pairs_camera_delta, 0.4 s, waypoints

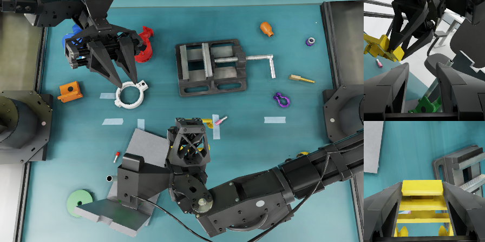R -17 37 506, -26 -40 88, 11 -92 -39, 40. L -108 -81 479, 54 80 -25, -75 33 -57, 28. Camera 673, -2 -23 -97

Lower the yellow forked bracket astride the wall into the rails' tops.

R: position x=-46 y=-24 z=-55 rotation rx=+15.7 ry=-13.5 rz=-4.1 grip=-12 | L: position x=+3 y=+1 z=-6 rotation rx=+0.6 ry=+0.9 rz=+0.2 grip=+1
